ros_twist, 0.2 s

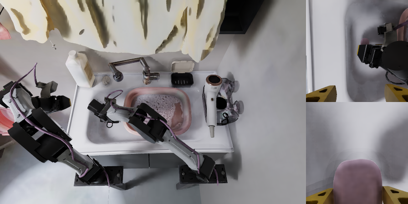R 324 225 -78, 36 13 -92, 1 -99 -14, 43. L 284 381 152, 39 -44 -81, 1 -88 48, 46. Camera -106 3 907, 47 -2 -88, -2 -100 1

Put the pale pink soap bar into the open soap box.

right_twist: {linear: {x: -0.010, y: 0.000, z: 0.101}, angular: {x: -0.01, y: 0.00, z: -0.01}}
right_gripper: {position: 0.036}
left_twist: {linear: {x: 0.000, y: 0.000, z: 0.000}, angular: {x: 0.00, y: 0.00, z: 0.00}}
left_gripper: {position: 0.045}
